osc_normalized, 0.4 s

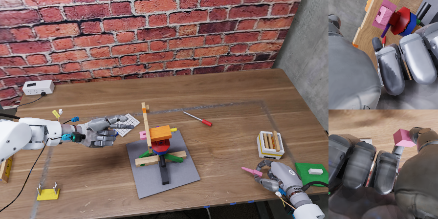R 363 -341 50, 39 32 -86, -74 67 -8, 12, tips -52 -155 227, -51 -174 227, -26 -147 133, -5 -150 127, 11 -158 120. L 510 119 255, -31 -94 14, 20 -21 -96, 56, tips -80 136 218, -79 203 218, -34 149 119, -14 153 120, 4 157 115. Camera 41 66 873, 64 -10 -76, -15 -99 0

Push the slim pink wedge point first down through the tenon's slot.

[0.234, 0.127, 0.120, -0.061, -0.078, 0.122, 1.00, 0.000, 0.000, 0.000, 0.000, 0.000, 0.000, 0.000, 0.000, 0.000, 0.000, 0.000, 0.000, 0.000, 0.000, 0.000, -0.024, 0.043, 0.046, -0.143, -0.142, -0.093, -0.25, 0.000, 0.000, 0.000, 0.000, 0.000, 0.000, 0.000, 0.000, 0.000, 0.000, 0.000, 0.000, 0.000, 0.000, 0.000]
